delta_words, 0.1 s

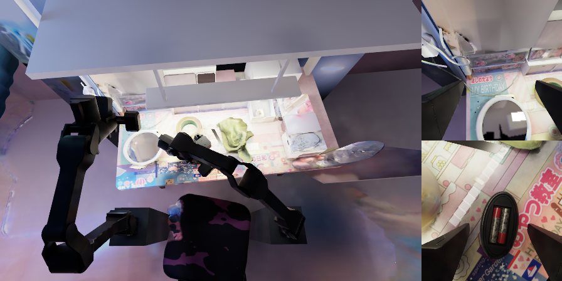R -36 872 288, 29 93 23, 64 -1 -77, 70. L -308 632 362, 2 65 76, 100 1 -3, 86. Camera 902, 1 92 38, 100 -1 0

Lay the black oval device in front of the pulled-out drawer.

R down 4 tipnear 1 cw 1 open 1 L right 0 tipaway 0
